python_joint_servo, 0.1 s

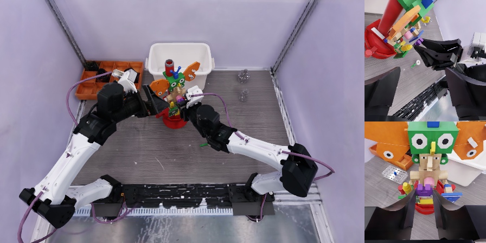R joints 51 77 52 20 23 1, 317 1 267, 87 49 -9, 49 -87 2, 31. L joints -30 60 70 -31 12 -38, 256 91 343, 69 -64 -34, -33 -69 64, 86. Camera -171 7 968, 49 -1 -87, -1 -100 0
right.servo_j([0.898, 1.352, 0.899, 0.344, 0.403, 0.014])
right.gripper.move(0.031)
left.servo_j([-0.532, 1.051, 1.226, -0.540, 0.213, -0.671])
left.gripper.move(0.086)

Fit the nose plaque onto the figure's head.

right.servo_j([0.882, 1.361, 0.903, 0.425, 0.428, 0.019])
right.gripper.move(0.016)
